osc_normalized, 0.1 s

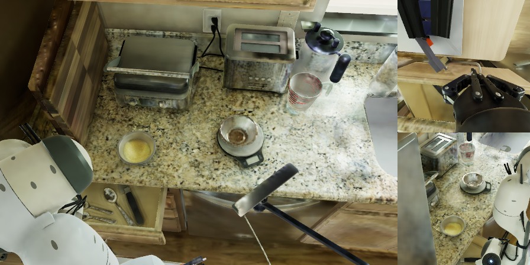R 185 260 -70, 4 -8 -100, -1 100 -8, 0. Camera -30 -193 1040, 51 5 -86, 8 -100 -1

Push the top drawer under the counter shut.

[0.034, -0.004, -0.004, 0.001, -0.008, -0.003, 1.00]
